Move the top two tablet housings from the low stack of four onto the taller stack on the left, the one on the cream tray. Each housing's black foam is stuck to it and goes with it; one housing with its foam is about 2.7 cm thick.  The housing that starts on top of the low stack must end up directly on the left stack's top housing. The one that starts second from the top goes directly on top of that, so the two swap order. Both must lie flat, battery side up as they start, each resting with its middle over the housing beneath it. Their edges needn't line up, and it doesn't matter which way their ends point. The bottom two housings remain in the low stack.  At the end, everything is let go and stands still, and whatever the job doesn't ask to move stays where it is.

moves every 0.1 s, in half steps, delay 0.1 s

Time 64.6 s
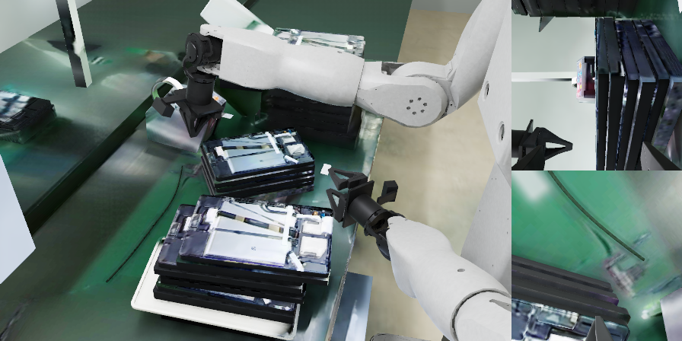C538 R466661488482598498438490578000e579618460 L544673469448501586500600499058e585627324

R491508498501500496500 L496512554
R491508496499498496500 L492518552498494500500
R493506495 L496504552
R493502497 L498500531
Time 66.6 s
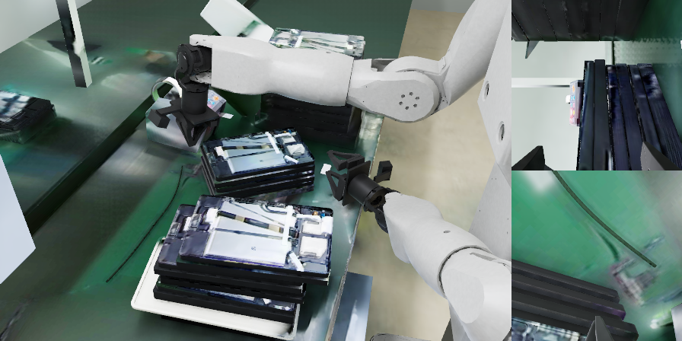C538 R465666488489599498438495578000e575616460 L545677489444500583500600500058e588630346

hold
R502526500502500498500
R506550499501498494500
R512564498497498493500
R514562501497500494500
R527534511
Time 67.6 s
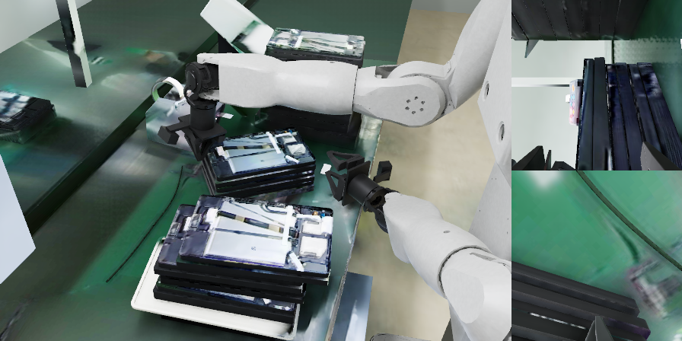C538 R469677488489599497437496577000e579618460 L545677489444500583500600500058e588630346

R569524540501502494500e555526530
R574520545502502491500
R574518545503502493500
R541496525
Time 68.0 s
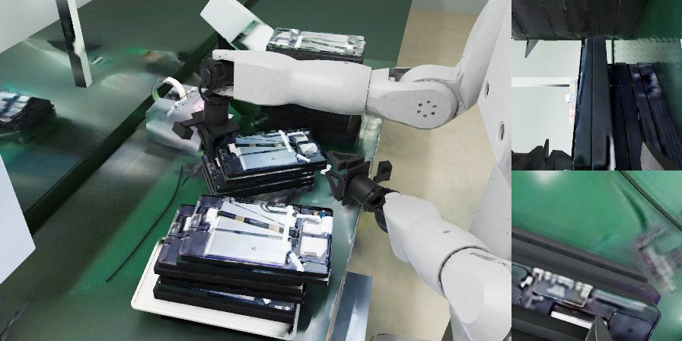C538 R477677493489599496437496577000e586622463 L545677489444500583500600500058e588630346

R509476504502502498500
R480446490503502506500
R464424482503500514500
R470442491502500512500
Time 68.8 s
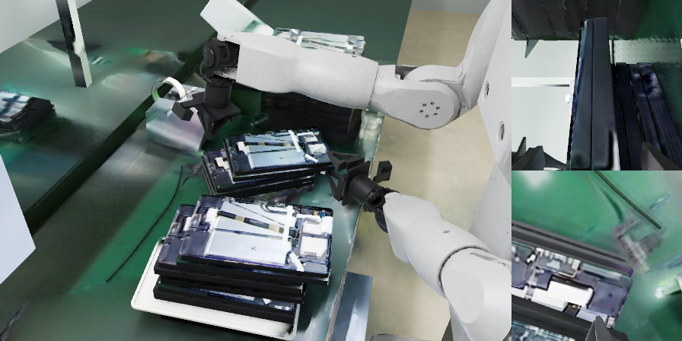C538 R476665493484599499438491578000e587623464 L545677489444500583500600500058e588630346

R504504499
hold
hold
hold
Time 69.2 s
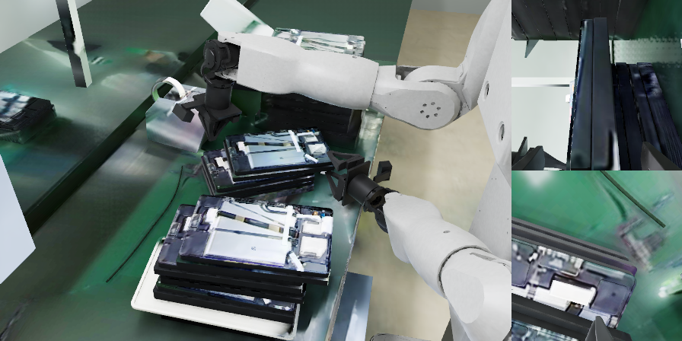C538 R476666493485599499438492578000e588623464 L545677489444500583500600500058e588630346

hold
L495500507
L489502516
L486500523500498500489
L487494527502500500489
L492492520502500500460
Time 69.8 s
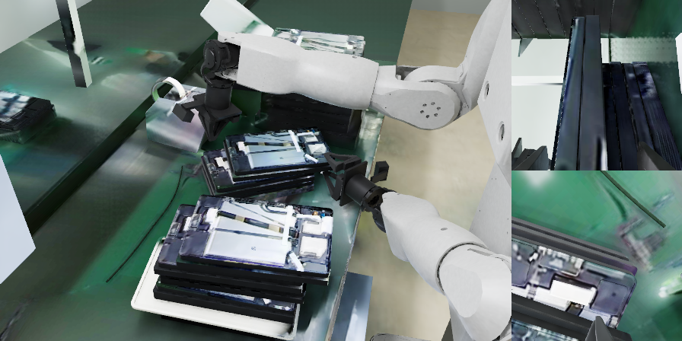C538 R476666493485599499438492578000e588623464 L544679490443501582500600499053e588630348

L496494509500500500460
L498498502500500500467
L500500502500502500474
L500500502500502500474
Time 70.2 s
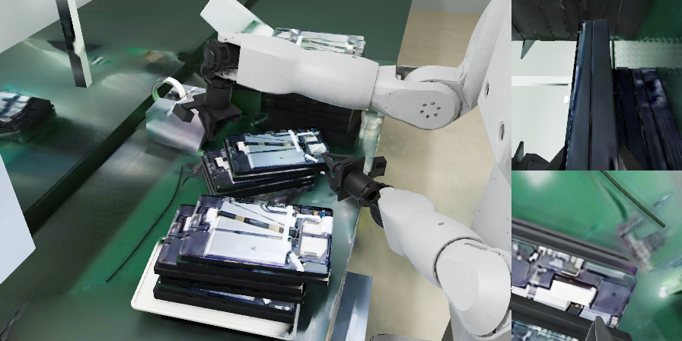C538 R476666493485599499438492578000e588623464 L543677493443500582500600500027e588630351

L500500500500500500474
R492470501501500508500 L500488502
R484442503503500516500 L500478500
R484440503503500516500 L498480498
R475436507501500518500 L495464497
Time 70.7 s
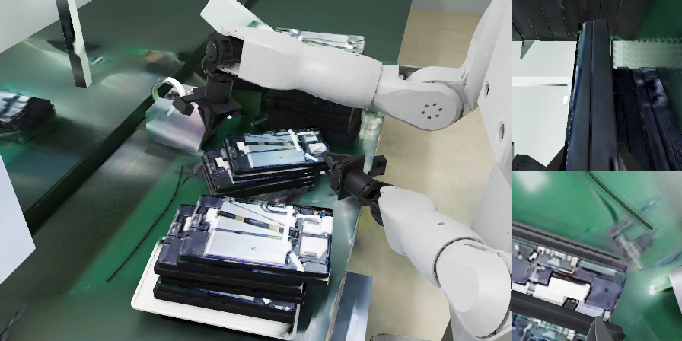C538 R475660493480598500438487578000e589623464 L543677492443501582501600499027e587630350

R466428513502500520500 L495450495
R453420521502502524500 L495436493
R444416525503502526500 L493428495505500507490
R460442516501500518500 L492440500508502509490
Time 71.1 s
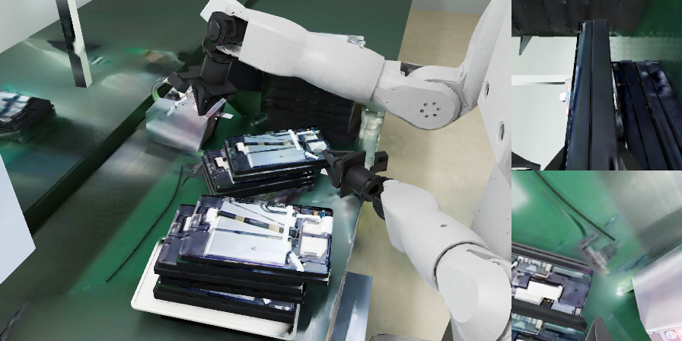C538 R469649496468595502442478578000e587623464 L543673490443507582504600495027e585630345

R482472503501498506500 L496450509508502509490
R495492497 L500464510507502507490
L502468510507502507490
L501470508507502507490
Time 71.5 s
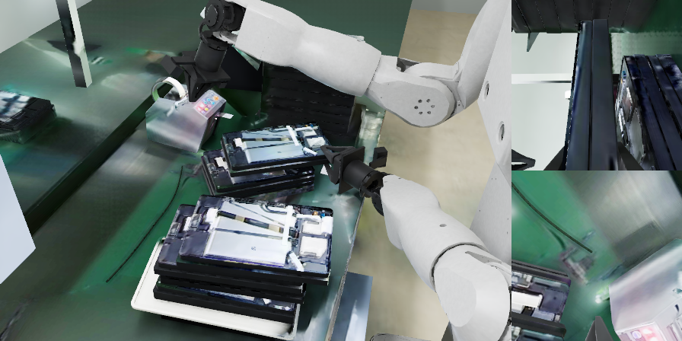C538 R465643498463593502443475578000e585621464 L542670489443506582504600495027e584629343

L501468508507502507490
L501474508507500507490
L499482506505500505490
L498492502
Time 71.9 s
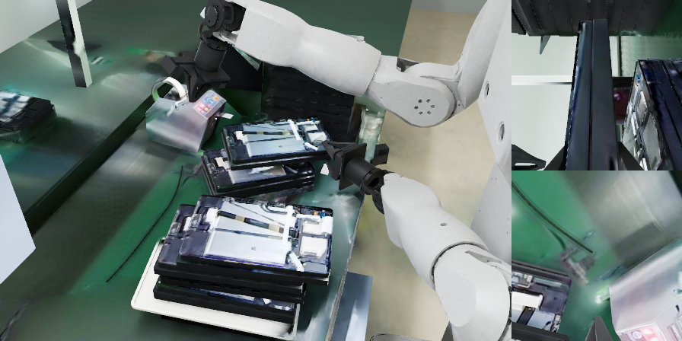C538 R465643497463593502443475578000e585621464 L542667490443502582501600498027e584629343

hold
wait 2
L499486474500502500490
L502472447500506500490
L503462430500508502490
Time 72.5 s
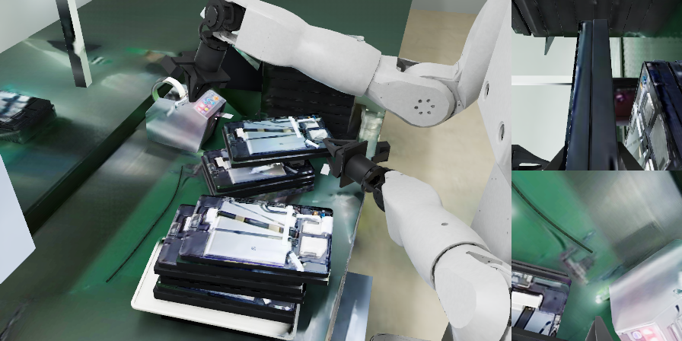C538 R465643497463593502442475578000e585621464 L543663489444501583501600499027e583629341

L498488445
L500490447498504498490
L510476445500506498490
L512460435502508500490
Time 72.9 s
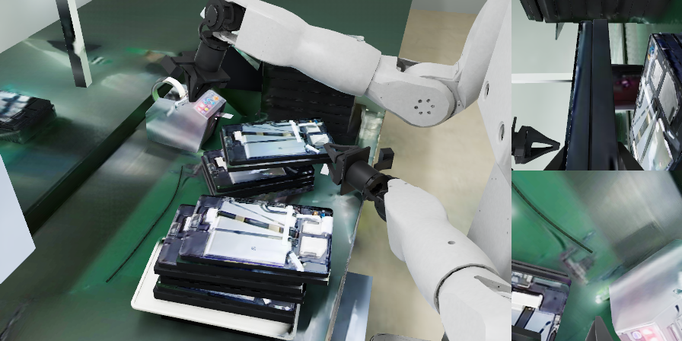C538 R465643497463593502442475578000e585621464 L542659477447502585501600498027e580626328

L503480453
L499486449498504500490
L506478444498506498490
L509462431502508500490
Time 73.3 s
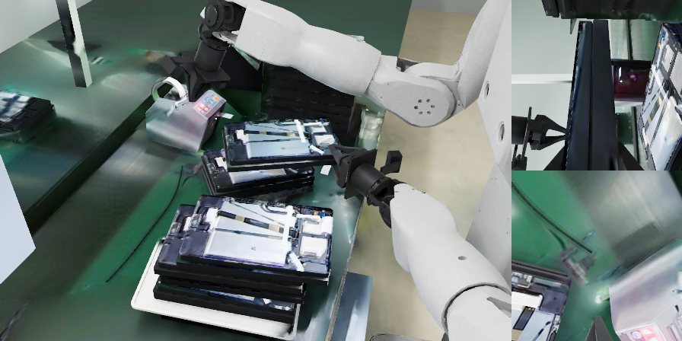C538 R465643497463593502442475578000e585621464 L543655469449502586501600498027e578623318

L501480451
L498488447498502500490
L503478442498504498490
L507462431502508500490
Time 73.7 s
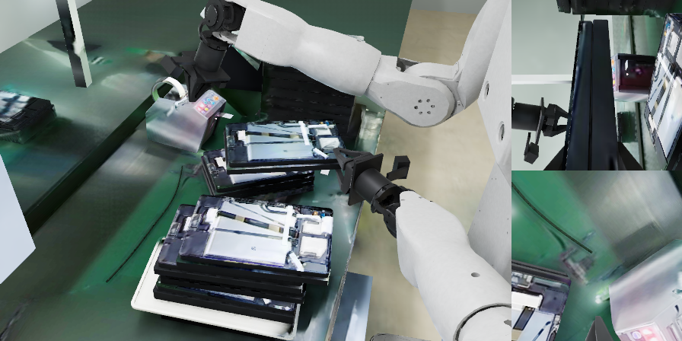C538 R465643497463593502442475578000e585621464 L544648457453502588501600498027e577617305

L503480451
L496490446498504498490
L499484439498506498490
L503468428500508500490
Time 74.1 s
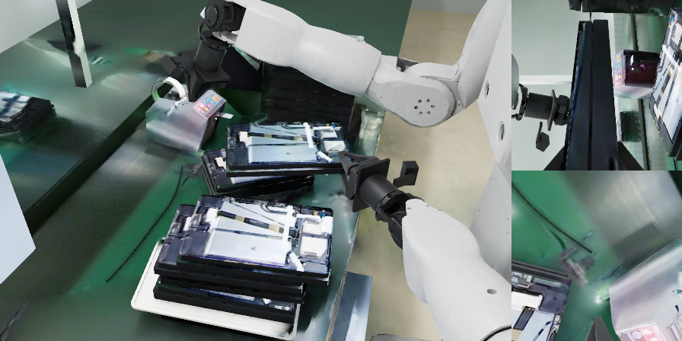C538 R465643497463593502442475578000e585621464 L545643447457502590501600498027e577611294

L496484446
L492494445498502498490
L495490440502506498490
L496478425502508500490
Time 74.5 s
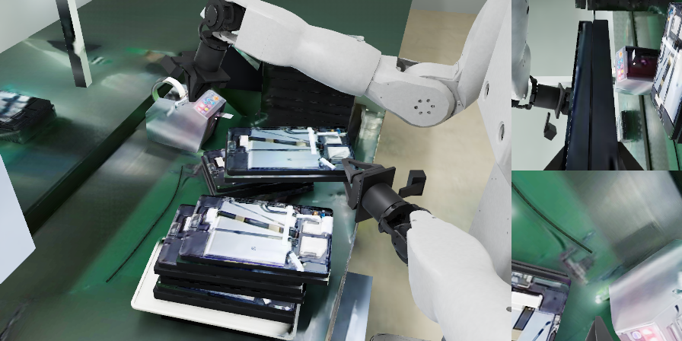C538 R465643497463593502442475578000e585621464 L545640436460502592501600498027e577604284

L489488443
L485496442498502500490
L490494437502504498490
L492490424502506500490
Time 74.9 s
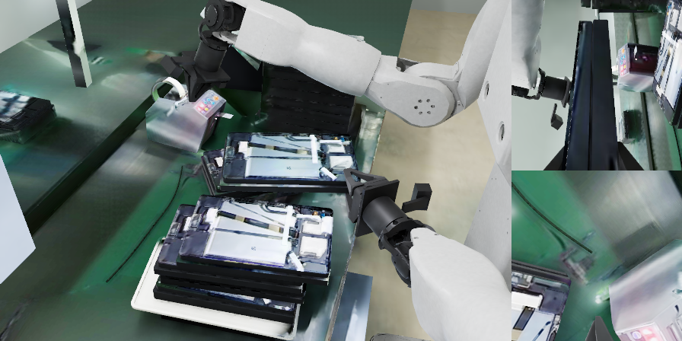C538 R465643497463593502442475578000e585621464 L544638425464501593501600499027e577595275

L485498442e497454462
L483504442498502498490e498454466
L487498439500506498490
L486494423502506500490
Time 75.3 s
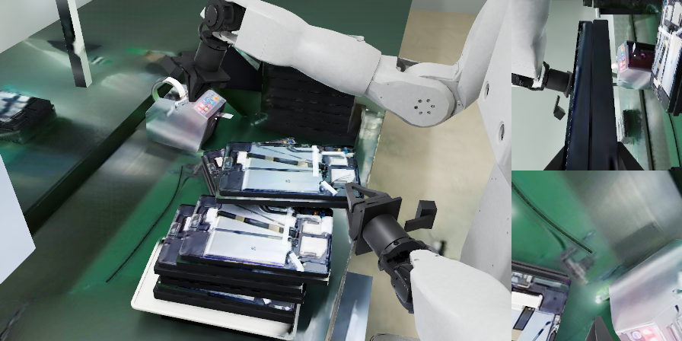C538 R465643497463593502442475578000e585621464 L543637414467501595501600499027e578586267

L482504438
L483506440498502498490
L484502436500504498490
L481498422500506500490
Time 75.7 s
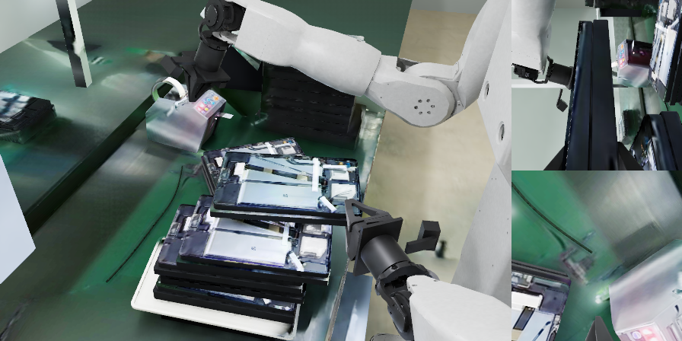C538 R465643497463593502442475578000e585621464 L541636403471501596501600499027e579578261

L478504437
L479512441496500501490
L486510446502502498490
L488510445502504498490
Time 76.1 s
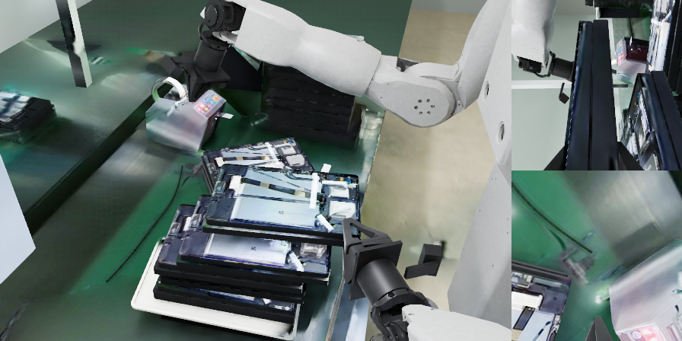C538 R465643497463593502442475578000e585621464 L539636392474501597500600499027e581571257

L487514454
L488522470
L493524485
L499526492
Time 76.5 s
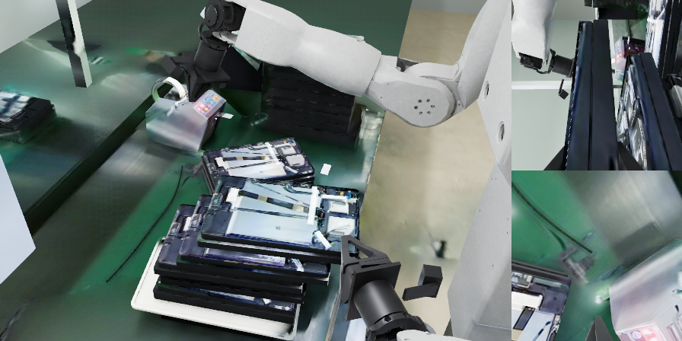C538 R465643497463593502442475578000e585621464 L537639384476502597500600498027e582568255

L501518496
L501516494
L501518494
L501520494
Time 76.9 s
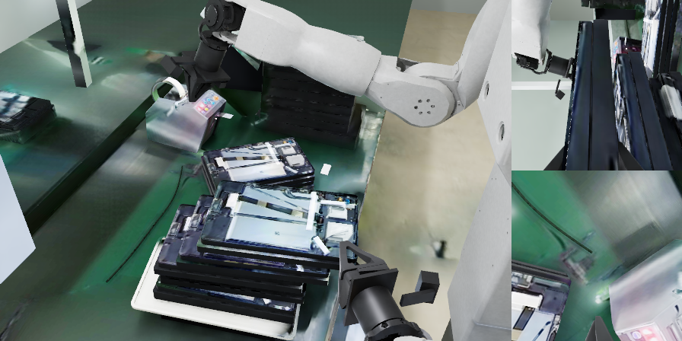C538 R465643497463593502442475578000e585621464 L537642384476501597499600498027e581570256

L501522496
L501520494
L501516494
L501510494
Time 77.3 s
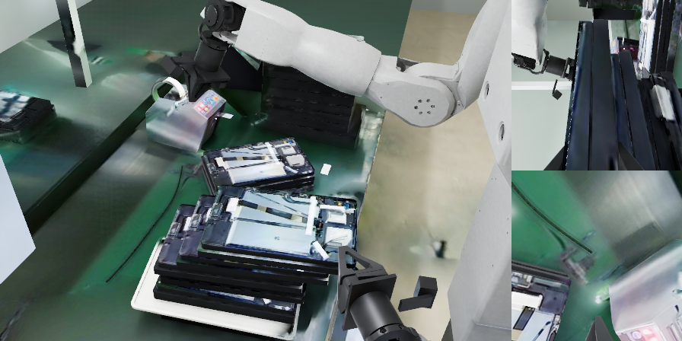C538 R465643497463593502442475578000e585621464 L537644385476501597499600499027e581571257

L501510494
L501510494
L501510494
L501510494
L501508494
L501508494
L499506496
L499504496
L500504498
L500504498
hold
L500502498498500500533
L500502498498500500533
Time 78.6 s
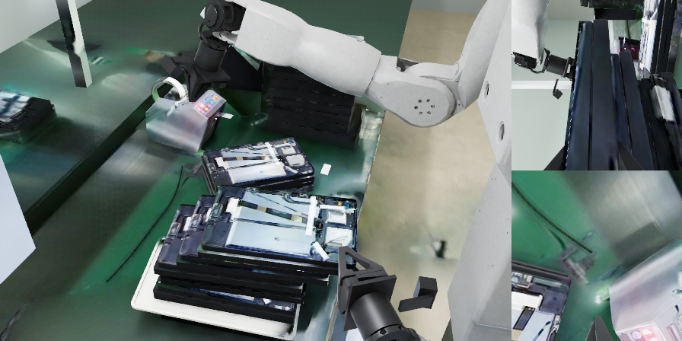C538 R465643497463593502442475578000e585621464 L537644385476500597500600500029e581572257

L500502500500500500529
L502504500498500500508
hold
hold
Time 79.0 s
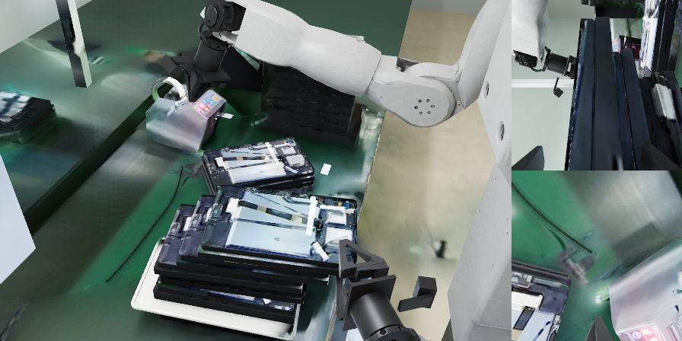C538 R465643497463593502442475578000e585621464 L536644384475500597500600500058e581572257

hold
L507502474
L513502449
L518500432
L520502435
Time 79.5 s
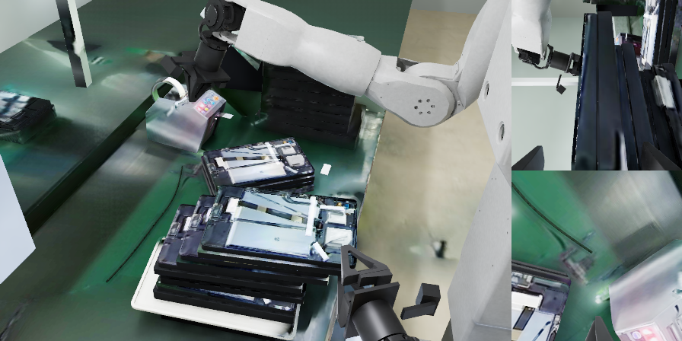C538 R465643497463593502442475578000e585621464 L537644379475500597499600500058e583569255

L519502458
L526484454
L538464442
L532472455
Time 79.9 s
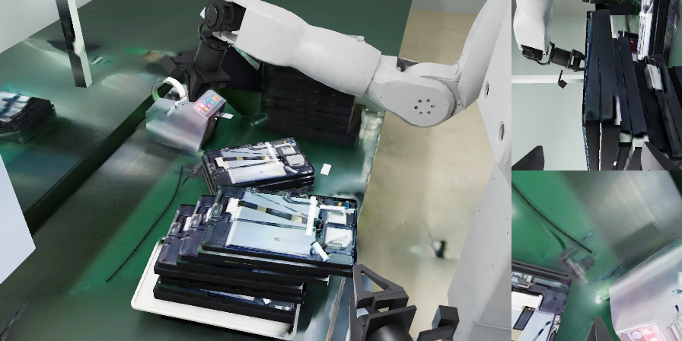C538 R465643497463593502442475578000e585621464 L541642370475500597499600500058e586562251

L514494475
L504500501
L503500506
hold
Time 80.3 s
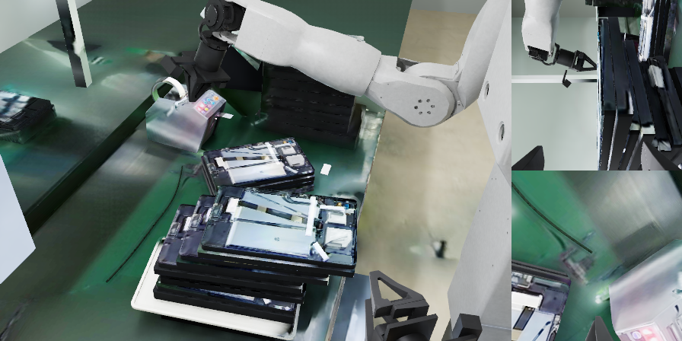C538 R465643497463593502442475578000e585621464 L544639365475501597500600499058e588556249

hold
hold
hold
hold
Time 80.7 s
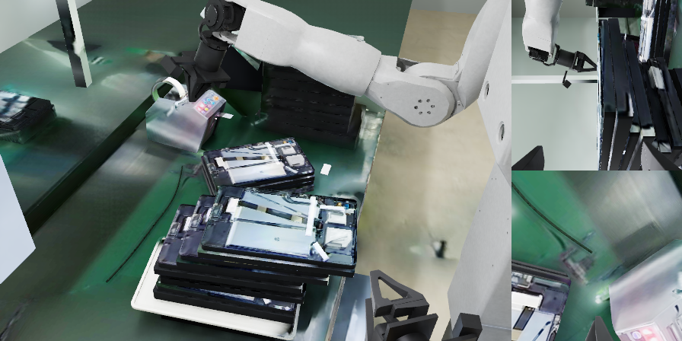C538 R465643497463593502442475578000e585621464 L544639365475501597500600499058e588556249

hold
hold
hold
hold
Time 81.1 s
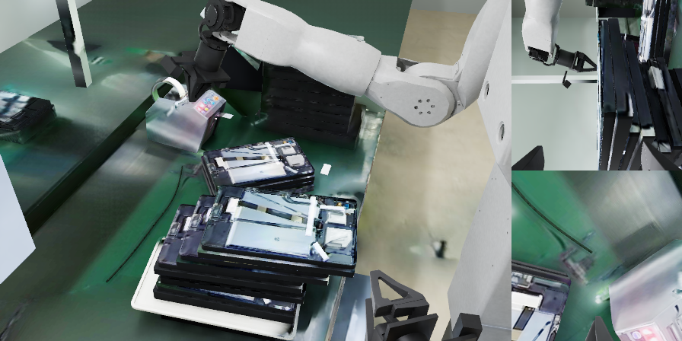C538 R465643497463593502442475578000e585621464 L544640365475501597500600499058e588556249

hold
hold
hold
hold
